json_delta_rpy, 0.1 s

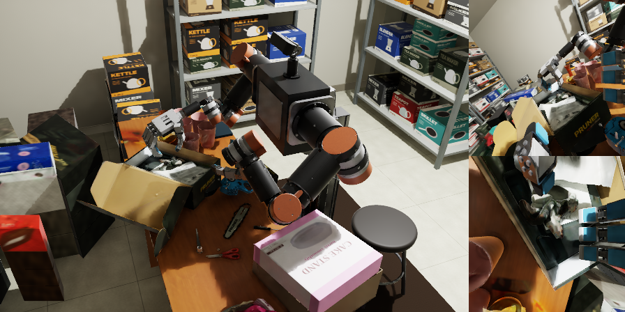R 482 -250 163, -18 -10 -98, -92 38 13, 60, tips -99 -57 141, -113 -131 143, -86 -148 140, -60 -165 137. L 340 86 287, 73 -68 -10, -68 -73 -1, 118, tips -104 44 145, -143 183 139, -111 196 138, -82 212 136. Camera 786 1472 1305, -28 -78 -56, -94 34 0

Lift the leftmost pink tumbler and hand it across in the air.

{"right": {"position": {"x": -9.3, "y": -1.4, "z": -3.4}, "rotation": {"roll": 0.1, "pitch": 1.0, "yaw": -0.5}, "grip": 0.45}, "left": {"grip": 0.83}}
